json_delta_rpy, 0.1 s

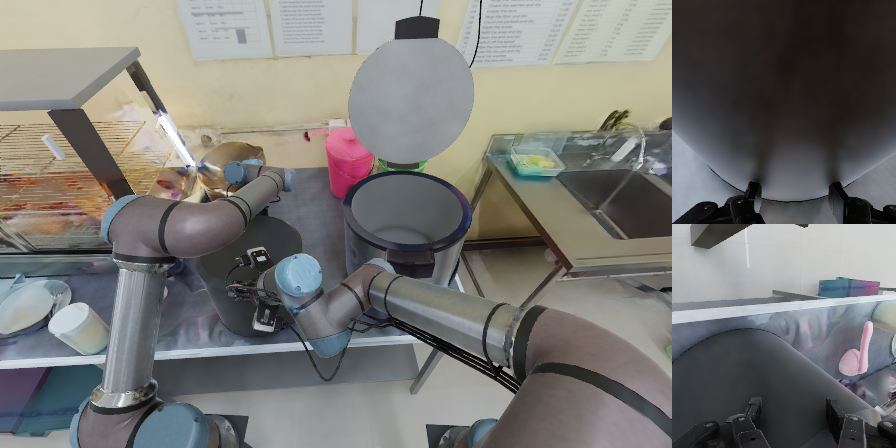R 301 232 229, 29 54 -79, -10 84 54, 59. L 593 295 63, -65 -11 -75, -19 98 2, 61. Camera -85 -9 916, 69 3 -72, 4 -100 0

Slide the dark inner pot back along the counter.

{"right": {"position": {"x": -5.9, "y": -1.5, "z": 0.4}, "rotation": {"roll": -0.1, "pitch": 0.1, "yaw": 0.0}}, "left": {"position": {"x": -5.7, "y": -1.0, "z": 0.2}}}
